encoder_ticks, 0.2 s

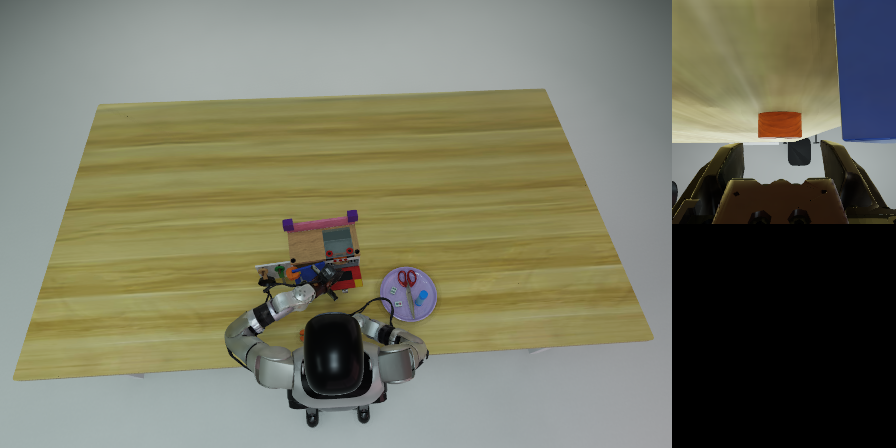R joints -19 -25 67 17 13 -6 32, 148 65 32, -4 87 -49, -100 -4 1, 54. L joints -37 44 -49 -26 -61 35 16, 297 -25 200, 59 -69 -42, 76 65 0, 0. Camera -110 -7 1299, 46 -1 -89, -4 -100 -1
1828,1761,2808,2240,2201,1977,2413,54,1629,2553,1486,1750,1350,2441,2227,0

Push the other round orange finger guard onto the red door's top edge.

1821,1812,2815,2306,2191,1960,2409,56,1629,2553,1486,1750,1350,2441,2227,0
